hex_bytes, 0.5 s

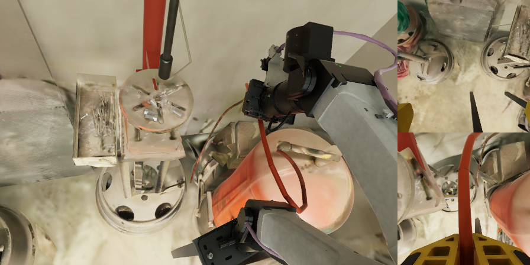R 216 438 305, -4 90 43, 99 9 -10, 8. L -362 251 85, -21 88 42, 89 1 45, 94. Camera 567, 19 87 46, 98 -21 0

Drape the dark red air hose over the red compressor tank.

7BC8D475184A73C852FFF800800800800800800000
